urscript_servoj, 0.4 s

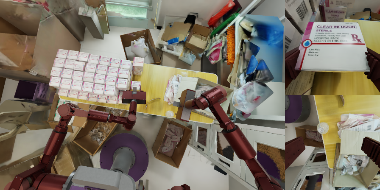R joints 76 60 -29 -78 122 89 -44, 494 -333 258, -1 0 -100, 99 -11 -1, 92. L joints -39 100 12 -82 -42 88 -105, 599 -33 116, 75 9 -66, 12 -99 0, 63. Camera 428 -113 1022, 13 2 -99, 16 -99 0
servoj([1.3303, 1.0452, -0.5011, -1.3646, 2.1265, 1.5547, -0.7675]) # right
rq_move(0) # right
servoj([-0.6783, 1.7401, 0.2118, -1.4276, -0.7380, 1.5445, -1.8270]) # left
rq_move(80) # left

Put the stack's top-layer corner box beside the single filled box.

rq_move(1) # right
servoj([-0.6511, 1.7379, 0.2382, -1.4155, -0.7183, 1.5229, -1.8396]) # left
rq_move(92) # left
